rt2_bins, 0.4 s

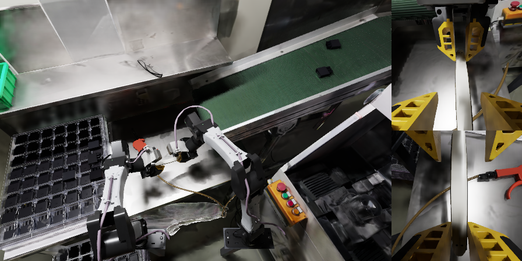R 308 78 157, -19 61 -77, 91 41 10, 16. L 277 155 176, 39 -77 -51, -91 -39 -10, 47. Camera -117 21 983, 57 -2 -82, -1 -100 2

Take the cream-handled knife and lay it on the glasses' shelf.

0 129 128 129 128 128 127 255 127 128 128 129 128 129 251
